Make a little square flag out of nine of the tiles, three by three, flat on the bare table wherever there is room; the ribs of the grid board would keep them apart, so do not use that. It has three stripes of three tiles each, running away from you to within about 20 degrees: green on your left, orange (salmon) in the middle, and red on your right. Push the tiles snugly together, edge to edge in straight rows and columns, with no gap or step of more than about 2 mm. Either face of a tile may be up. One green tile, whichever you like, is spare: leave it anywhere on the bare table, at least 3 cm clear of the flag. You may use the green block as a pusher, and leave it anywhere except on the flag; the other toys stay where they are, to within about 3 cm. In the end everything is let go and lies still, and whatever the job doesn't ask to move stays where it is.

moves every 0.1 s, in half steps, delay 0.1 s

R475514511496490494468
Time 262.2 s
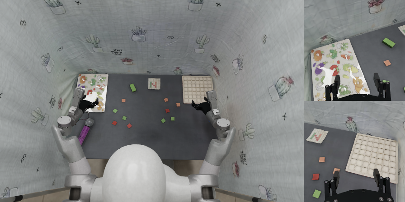C569 R569758351478558579596498529071e563753229 L411758354522558578596504471071e419754235

R451528521493478486468
R453524523495478486479
R457528523493480486495
R451536525493476484500
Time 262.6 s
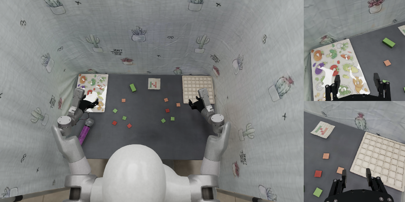C569 R561764354473563573591492540040e567752232 L411758354522558578596504471071e419754235

R459526520495480486500
R463528518493480486500
R453536523491474484500
R467526520495480488500
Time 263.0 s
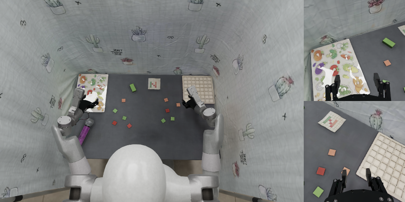C569 R552771358469570564582486555040e572750239 L411758354522558578596504471071e419754235

R469526520495480486500
R459538520491472480500
R453540525491468480500
R461536526493470480500
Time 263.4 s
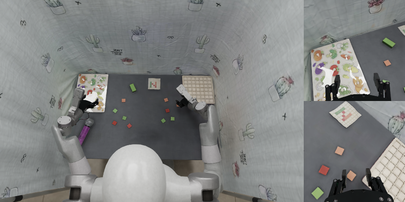C569 R543779361466577554569481570040e576746248 L411758354522558578596504471071e419754235

R463534524491470479500
R465532522491468479500
R469526524491468480500
R473526520491470480500e508458570
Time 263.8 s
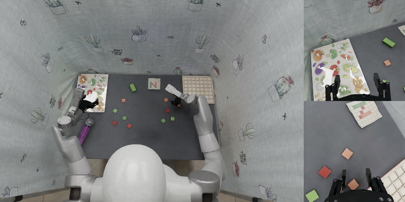C569 R535788364467586540548479585040e577741261 L411758354522558578596504471071e419754235

R473522520493470480500e506456568
R483520519493468478500
R483518519491468479500
R481514517493472482500
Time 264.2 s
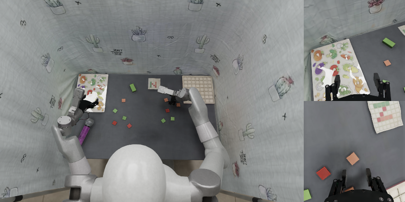C569 R530794366472592526524480595040e577734273 L411758354522558578596504471071e419754235

R487504513495482490500e494466540
R490504509495482488500e496462540
R501504512495478484500
R495502510495482488500
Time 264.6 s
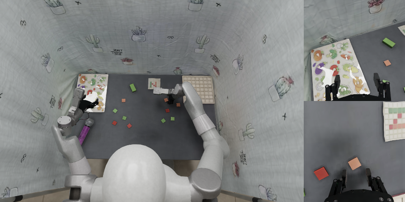C569 R528797368478596517506484598040e574728282 L411758354522558578596504471071e419754235

R490502509495480486500
R490506505493476484500e474464542
R490502507495480488500e480462537
R501498512495478484500
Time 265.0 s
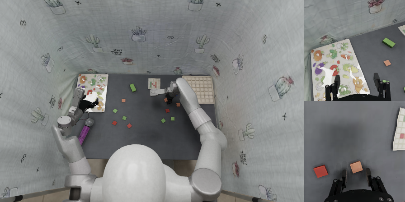C569 R526799368485598509490489599040e569723289 L411758354522558578596504471071e419754235

R498500508491472480500
R492498506491468480500
R494496506491468480500
R496496504495482488500e469472522
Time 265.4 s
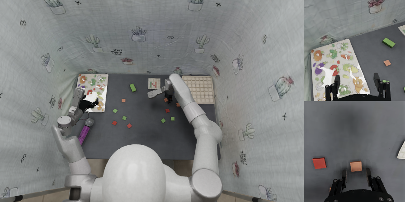C569 R527800368497600501469498595040e561717295 L411758354522558578596504471071e419754235

R494494504e495482510
R506494506
R502496504
hold
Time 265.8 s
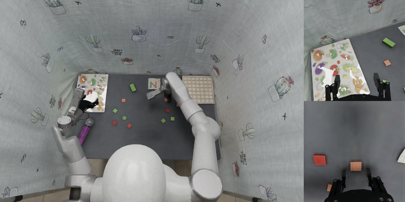C569 R526800369500600500464500593040e558714298 L411758354522558578596504471071e419754235

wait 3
R498506500
R498510498500502500500
R496512496
R498516496500502500500
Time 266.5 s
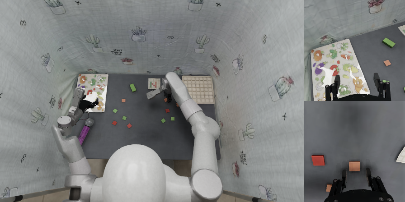C569 R526800369500600500465500594040e557714298 L411758354522558578596504471071e419754235

R498516496
R498516494498502500500e496490506
R498516494e494488506
R506506504502502496500
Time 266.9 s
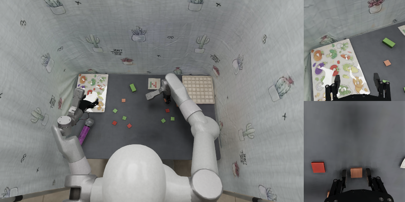C569 R525804368499600499466500594040e557714298 L411758354522558578596504471071e419754235

R500506502
R498506500
R498508498
R498510496
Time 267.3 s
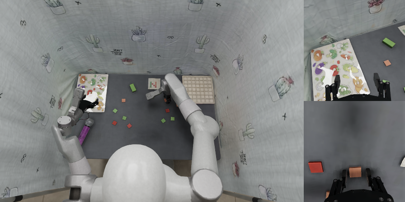C569 R525804369500600500468500595040e556713298 L411758354522558578596504471071e419754235

R500510496e498490504
R500510496e498488506
R500500500500500500500
hold
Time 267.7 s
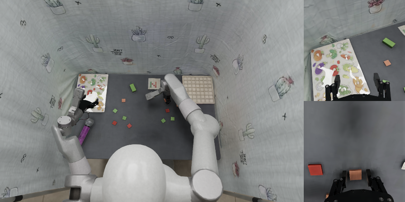C569 R525805369500600500468500595039e555712299 L411758354522558578596504471071e419754235

hold
hold
hold
R500500500500500500476
R500500500500500500476
